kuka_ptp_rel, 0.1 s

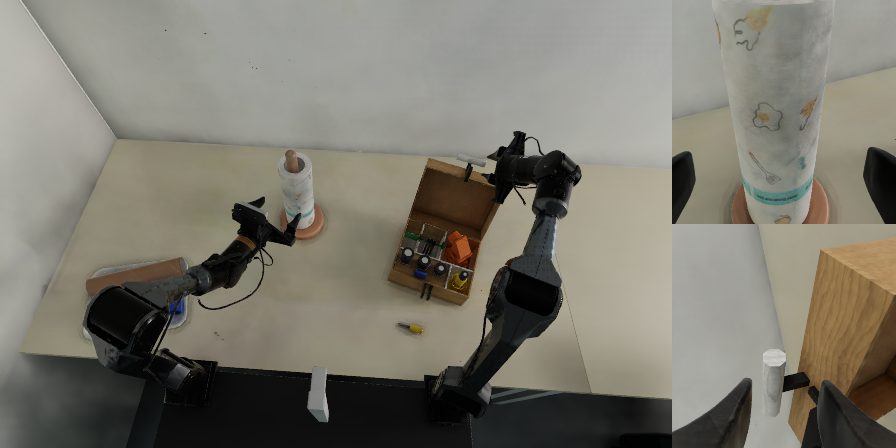R joints -19 112 -108 30 62 70, 500 -386 266, 61 22 -76, -79 21 -57, 37. L joints -25 91 -33 0 -37 0, 387 127 194, 88 -38 -29, -39 -92 0, 99. Camera -97 -41 1021, 48 2 -88, 6 -100 1

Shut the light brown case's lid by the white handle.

R: PTP_REL {A1 0.02, A2 -0.07, A3 0.17, A4 0.00, A5 -0.22, A6 0.15}
R: GRIP(36.1)
L: GRIP(99.4)
